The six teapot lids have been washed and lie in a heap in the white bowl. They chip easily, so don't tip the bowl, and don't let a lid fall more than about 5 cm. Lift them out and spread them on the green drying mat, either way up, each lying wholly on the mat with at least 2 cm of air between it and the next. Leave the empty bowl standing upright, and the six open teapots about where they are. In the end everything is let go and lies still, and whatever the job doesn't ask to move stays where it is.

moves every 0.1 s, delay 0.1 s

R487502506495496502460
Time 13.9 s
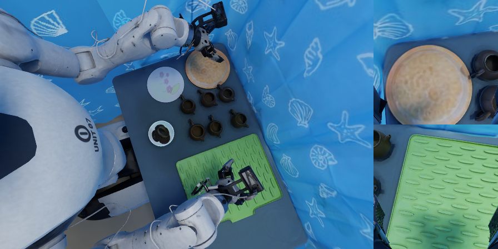C579 R551659237570558542550502413121e444653175 L534654357580557516521498402120e411646331

R474505512491491503460
R468505517490488503462
R468507516490489504481
R468506516490488504492
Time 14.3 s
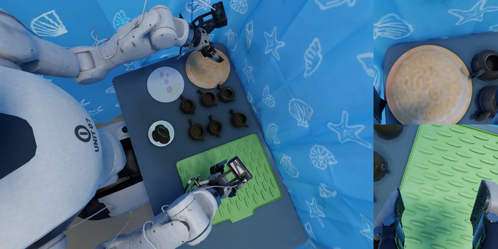C579 R541661241563566542560494420075e445653173 L534654357580557516521498402120e411646331

R468505516491487504500
R469504516491488503500e513495488
R468504517492487503500e516495487
R468504516492486503500
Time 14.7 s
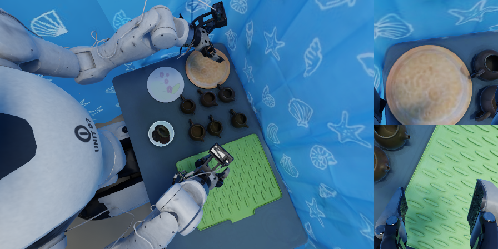C579 R528664247551575542573488433071e448652170 L534654357580557516521498402120e411646331

R469504516492487503500
R469504517493486504500
R469504517494486504500e539483479
R470504514494486503500
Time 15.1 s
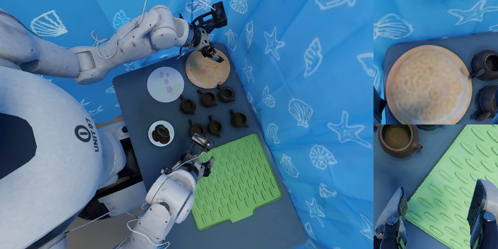C579 R514666254537582543585488449071e455649168 L534654357580557516521498402120e411646331

R470505513493485502500
R469505515494485502500e544477491
R471504514495485502500e539479498
R471504514495485503500
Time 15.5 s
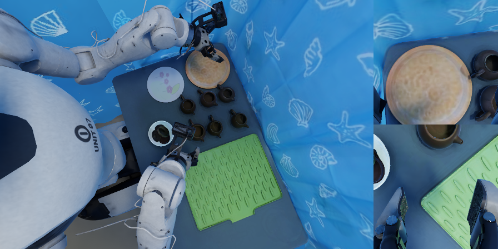C579 R500669260524587543594489469071e472641162 L534654357580557516521498402120e411646331

R471505514496485503500
R470506515497485503500
R469506515497485504500e520493514
R483503509498491502500e520489508
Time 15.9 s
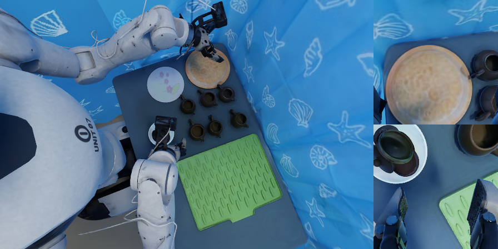C579 R487671266510590542599493491071e480638166 L534654357580557516521498402120e411646331

R487502508499493501500
R483504509499491502500
R480504510499490503500e514493510
R490502505499495501500e517487505
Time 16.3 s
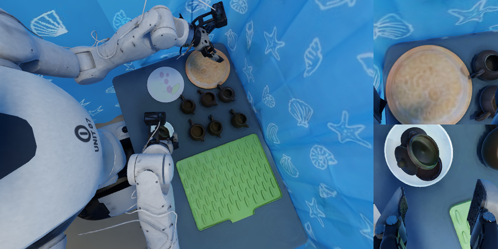C579 R479672270501591541600497504071e485636169 L534654357580557516521498402120e411646331

R495501503499496500500
R492502504500495501500
R491502505500496501500e513490504
R492502504500497501500e516485504
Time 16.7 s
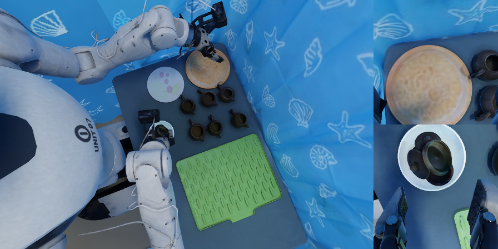C579 R475673272497591541599498511071e490633171 L534654357580557516521498402120e411646331

R497502502499497500500
R496502501499497500500
R495502503500497500500e511489504
R494502503500497501500e514486505
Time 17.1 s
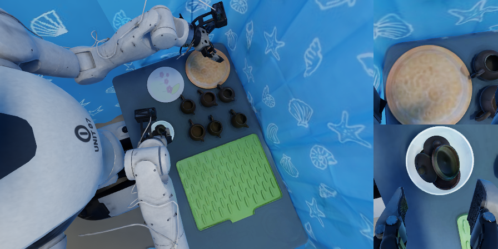C579 R472673273494591541599499515071e494630173 L534654357580557516521498402120e411646331

R499501501
hold
hold
hold
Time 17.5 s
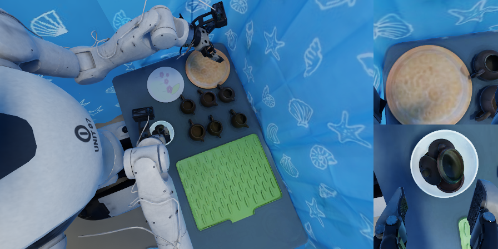C579 R471673274493591540598500517071e497627174 L534654357580557516521498402120e411646331

hold
R500501499499492497487
R499502499498485494487
R499502500498484493492
R500502500499484493500e516481509
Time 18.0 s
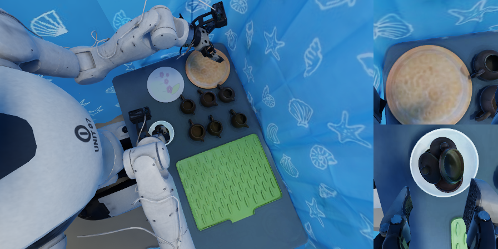C579 R471674274492592538595495531059e498625176 L534654357580557516521498402120e411646331

R500502500499483493500e518477509
R503501499498483492500
R501501500498483493500
R500502500498483494500
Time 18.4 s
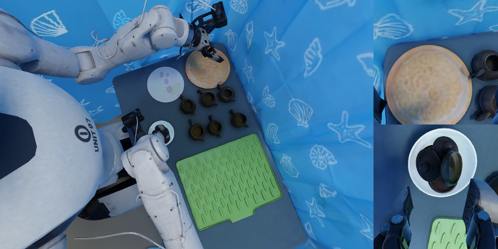C579 R470675274492594534583487554059e504619179 L534654357580557516521498402120e411646331

R500502500498483494500e512481510
R500501500499483494500e513478511
R502501499499483494500
R502502499498483494500
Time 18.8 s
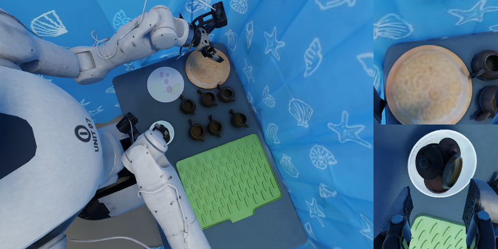C579 R470675273492595530566482573059e507613183 L534654357580557516521498402120e411646331

R500502500498483495500
R499501501499483495500
R500502500499483495500e507485511
R500502500498482495500e507483511
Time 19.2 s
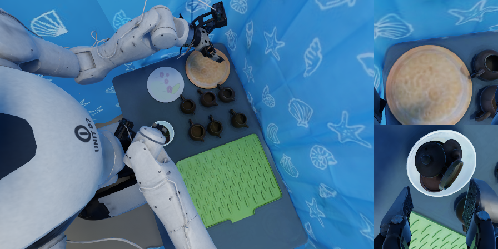C579 R469676273491596526544480588059e509609187 L534654357580557516521498402120e411646331

R502501500498482495500
R501501500499483496500
R500502500499483496500
R499502500499483496500e505483512
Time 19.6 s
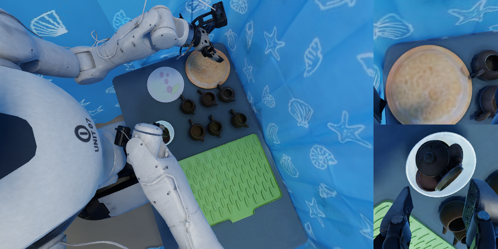C579 R469677273491597522518480596059e511605191 L534654357580557516521498402120e411646331

R499502500499483496500e506479514
R502502499498482495500
R501502499498482496500
R500501500498482497500
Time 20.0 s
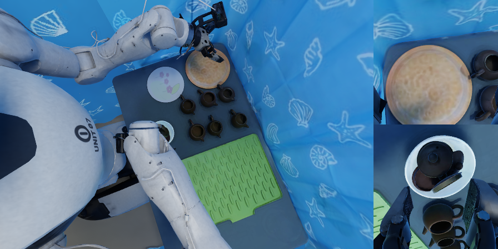C579 R469678273492598517491482598059e513598196 L534654357580557516521498402120e411646331

R499501500499483498500e505461521
R503501500499482496500
R505502498498482496500
R502502499498482497500e498470520
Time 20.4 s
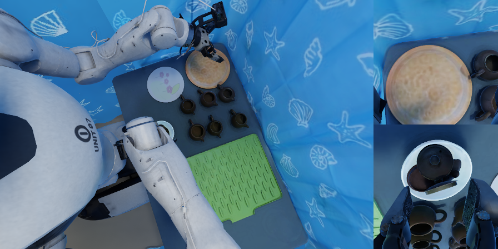C579 R468678273490599514465484592059e513588202 L534654357580557516521498402120e411646331

R503501499499490497500e498480514
R503500499499497498500
hold
hold
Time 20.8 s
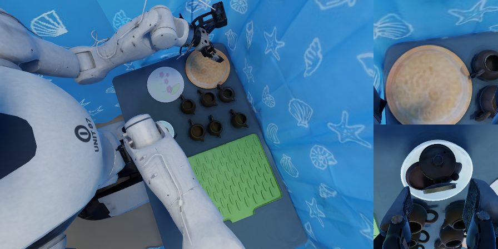C579 R468679273491599511454486588059e513582206 L534654357580557516521498402120e411646331

hold
hold
R509506506497496497500
R516512512494492494500
R519516514493492493500e487482541
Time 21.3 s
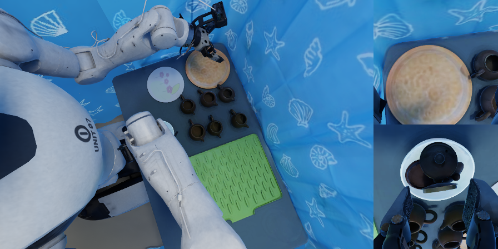C579 R470680274493599508450490586059e512581210 L534654357580557516521498402120e411646331

R518517513493492493500e484482541
R514517508496495495500
R507518504
R501515500e493495513
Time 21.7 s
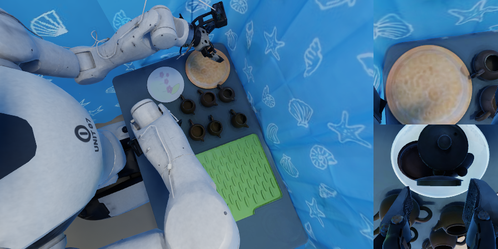C579 R476687278501600500442500581059e507576223 L534654357580557516521498402120e411646331

R497512499e491490515
R502505499500500499460
R502502500500500500460
R501501500500500500460
